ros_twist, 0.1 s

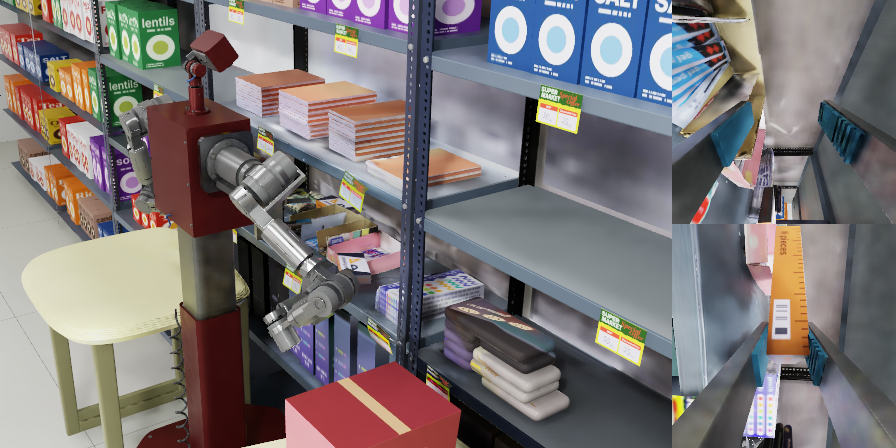R 287 -272 94, 95 32 -4, 3 2 100, 27. L 396 119 136, 96 -29 0, 0 1 100, 61. Camera -848 -1966 1091, 50 78 -38, 84 -54 0

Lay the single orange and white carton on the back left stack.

right_twist: {linear: {x: 0.022, y: 0.059, z: -0.002}, angular: {x: 0.01, y: -0.02, z: 0.09}}
right_gripper: {position: 0.023}
left_twist: {linear: {x: 0.000, y: 0.000, z: 0.000}, angular: {x: 0.00, y: 0.00, z: 0.00}}
left_gripper: {position: 0.061}
